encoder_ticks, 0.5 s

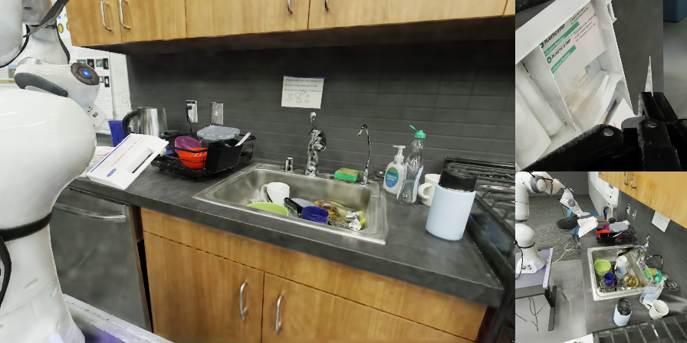R joints 37 18 15 -113 98 166 -26, 466 563 301, 23 77 -59, 17 57 81, 3. Camera -143 -394 465, 90 32 -30, 34 -94 3
2467,2252,2217,765,3158,3931,1749,3

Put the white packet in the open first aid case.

2503,2427,2219,947,3181,3984,1716,0
